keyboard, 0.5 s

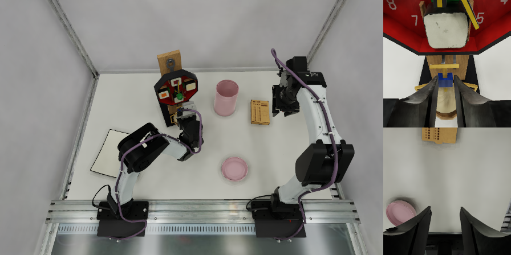R 319 755 489, 2 94 35, 100 -1 -3, 37. L -73 841 558, -35 1 94, 94 2 35, 20. Camera 970, -3 87 49, 100 3 0

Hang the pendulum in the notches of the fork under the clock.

L> x12
